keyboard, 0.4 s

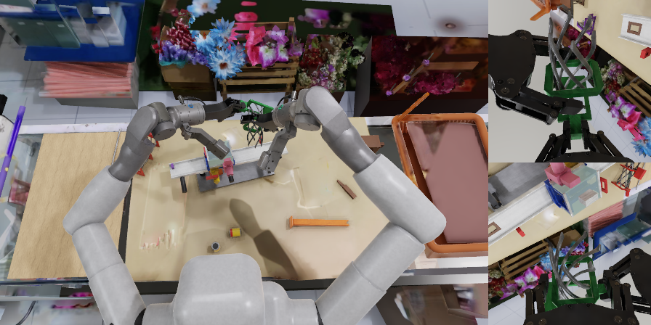R 27 815 475, -45 83 34, -87 -49 5, 70. L -14 802 525, 77 46 44, -48 88 -7, 14. Camera 1125, -1 92 40, 100 1 0

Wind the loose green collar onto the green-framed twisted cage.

R> d24 r46 s23 L> x14
